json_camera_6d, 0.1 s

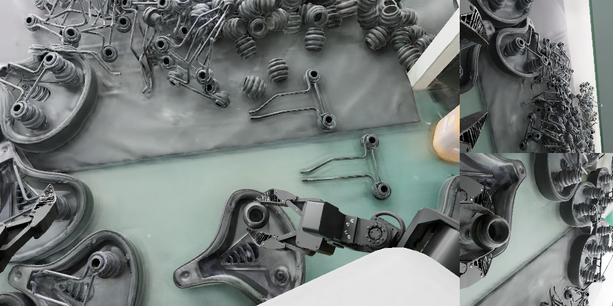R 47 119 797, -75 -6 66, 26 -94 22, 50. L -333 43 676, 8 -60 80, 99 11 -2, 92. Camera 908, 0 -32 -95
{"right": {"position": [0.047, 0.119, 0.797], "rotation": [-0.608, -0.335, -0.720, 0.260, -0.941, 0.218], "gripper": 0.050}, "left": {"position": [-0.333, 0.043, 0.676], "rotation": [0.074, -0.794, -0.603, 0.994, 0.107, -0.019], "gripper": 0.092}}

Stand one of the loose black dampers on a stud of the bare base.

{"right": {"position": [0.047, 0.118, 0.798], "rotation": [-0.609, -0.333, -0.719, 0.260, -0.941, 0.216], "gripper": 0.008}, "left": {"position": [-0.333, 0.043, 0.676], "rotation": [0.074, -0.794, -0.603, 0.994, 0.107, -0.019], "gripper": 0.092}}
